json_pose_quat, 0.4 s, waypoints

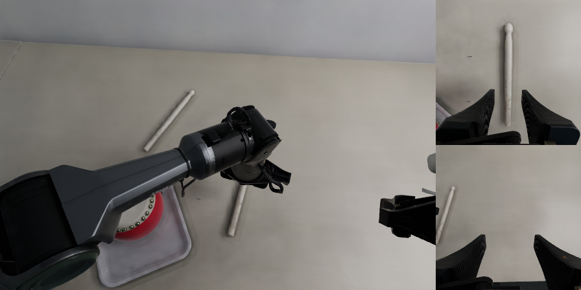R 216 -310 214, 48 0 -88, -1 -100 0, 68. L 299 -62 82, 11 -4 -99, -22 -98 2, 38. Camera 82 -23 619, 47 4 -88, 9 -100 0
{"right": {"position": [0.216, -0.310, 0.214], "rotation": [0.001, -0.969, 0.003, -0.246], "gripper": 0.068}, "left": {"position": [0.299, -0.062, 0.082], "rotation": [0.015, 0.992, -0.109, 0.059], "gripper": 0.038}}

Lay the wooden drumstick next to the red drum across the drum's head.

{"left": {"position": [0.298, -0.064, 0.014], "rotation": [0.007, 0.994, -0.102, 0.044], "gripper": 0.037}}
